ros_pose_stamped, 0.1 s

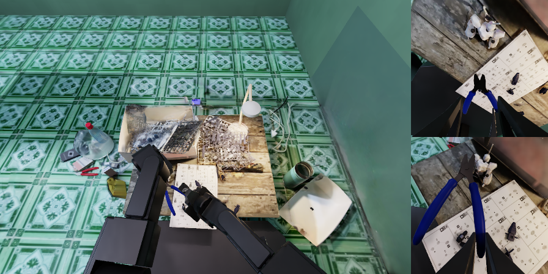R 371 87 95, 44 54 -72, 80 -60 4, 12. L 419 184 149, -7 -5 -100, 66 -75 0, 44. Base. Camera 219 25 798, 50 0 -86, 0 -100 0
right_pose: {position: {x: 0.3707, y: 0.0873, z: 0.0945}, orientation: {x: -0.827, y: -0.421, z: -0.341, w: 0.151}}
right_gripper: {position: 0.0119}
left_pose: {position: {x: 0.4191, y: 0.1840, z: 0.1490}, orientation: {x: 0.934, y: 0.354, z: -0.040, w: 0.013}}
left_gripper: {position: 0.0442}
base: {forward: 0.0000, left: 0.0000, turn_left: 0.000}

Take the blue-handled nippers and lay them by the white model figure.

right_pose: {position: {x: 0.3706, y: 0.0873, z: 0.0945}, orientation: {x: -0.827, y: -0.421, z: -0.341, w: 0.151}}
right_gripper: {position: 0.0000}
left_pose: {position: {x: 0.4214, y: 0.1840, z: 0.1455}, orientation: {x: 0.934, y: 0.355, z: -0.036, w: 0.014}}
left_gripper: {position: 0.0436}
base: {forward: -0.0002, left: 0.0003, turn_left: 0.000}
